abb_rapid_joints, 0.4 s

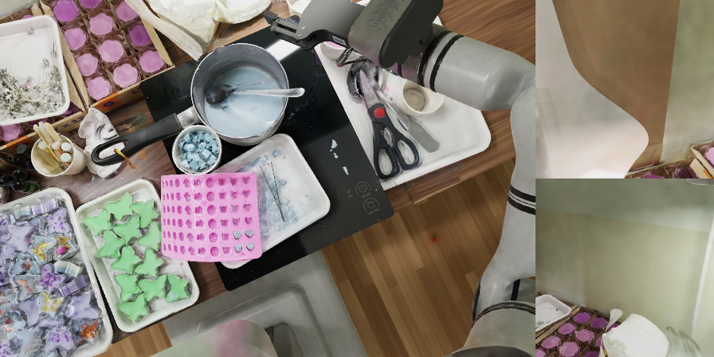R joints -7 104 -58 -107 -101 -72 129, 397 -300 250, 78 41 -47, 48 -88 4, 51. L joints -22 -115 51 72 131 58 -131, 531 322 150, 80 -23 -56, -28 -96 -1, 66. Camera 164 -171 771, 8 -2 -100, -42 -91 -1
T_ROB_R: MoveAbsJ [-6.7,103.5,-58.1,-106.7,-101.1,-72.4,128.7], vmax, fine, tool0;
T_ROB_R: g_MoveTo 51.2;
T_ROB_L: MoveAbsJ [-21.8,-115.0,50.7,72.4,131.0,58.3,-131.1], vmax, fine, tool0;
T_ROB_L: g_MoveTo 65.6;

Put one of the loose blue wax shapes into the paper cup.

T_ROB_R: MoveAbsJ [-1.9,89.6,-61.8,-112.5,-99.7,-84.9,139.6], vmax, fine, tool0;
T_ROB_R: g_MoveTo 33.7;
